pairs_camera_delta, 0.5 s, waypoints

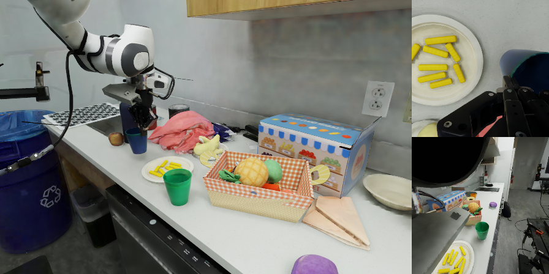R -220 -17 856, -9 87 48, -79 -35 50, 3. Camera 432, -3 -92 -38

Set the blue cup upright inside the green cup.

position x=+90 y=+9 z=-151 rotation rx=-0.2 ry=+10.0 rz=+5.1 grip=-2
